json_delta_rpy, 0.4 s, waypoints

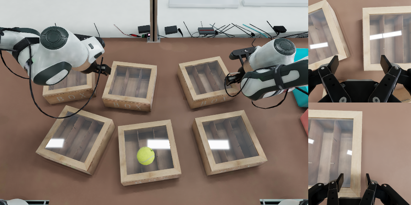R 578 -387 95, 32 8 -95, 24 -97 0, 55. L 555 248 199, 41 -4 -91, -16 -99 -3, 88. Camera -4 1 881, 51 0 -86, 0 -100 0

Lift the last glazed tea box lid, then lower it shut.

{"right": {"position": {"x": 5.7, "y": 1.3, "z": -20.9}, "rotation": {"roll": 0.3, "pitch": -1.2, "yaw": -0.1}}, "left": {"grip": 1.00}}
